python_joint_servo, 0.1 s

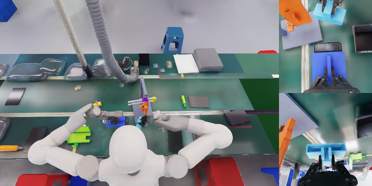R joints 109 59 -106 -129 -82 -52 4, 338 -58 177, 25 46 -85, -92 39 -6, 20. L joints -90 66 89 -118 -42 35 -54, 353 111 175, 10 -56 -82, -99 3 -14, 8. Camera -97 -16 1244, 55 -3 -84, -4 -100 2
right.servo_j([1.900, 1.038, -1.856, -2.256, -1.429, -0.914, 0.067])
right.gripper.move(0.020)
left.servo_j([-1.573, 1.157, 1.549, -2.060, -0.739, 0.614, -0.943])
left.gripper.move(0.008)

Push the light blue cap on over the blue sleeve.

right.servo_j([1.898, 0.935, -1.855, -2.172, -1.706, -0.846, -0.229])
right.gripper.move(0.000)
left.gripper.move(0.000)
